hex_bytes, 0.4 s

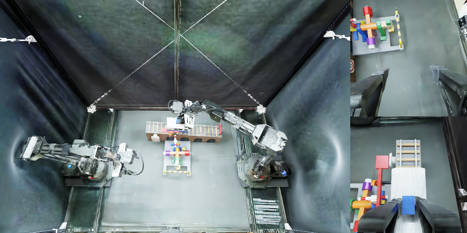R 20 980 454, -58 81 2, 4 0 100, 18. L -186 953 204, 66 75 -8, -11 -1 -99, 60. Camera 1228, 0 90 44, 100 0 0

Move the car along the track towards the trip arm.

8B17F8865800800800E4E80080080080080080007A
